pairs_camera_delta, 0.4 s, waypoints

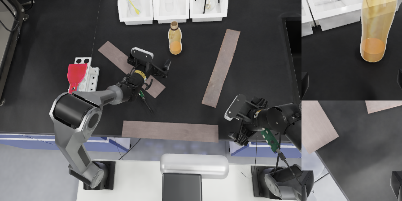R 297 74 732, -9 17 98, 56 -81 19, 84. L 16 -169 874, 44 -65 62, 89 38 -24, 97. Camera 834, -14 -35 -93

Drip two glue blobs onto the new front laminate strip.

R: position x=+4 y=+9 z=+11 rotation rx=-2.6 ry=+0.5 rz=+0.3 grip=+1 | L: position x=+33 y=-10 z=-26 rotation rx=+7.7 ry=+5.9 rz=+1.7 grip=+1
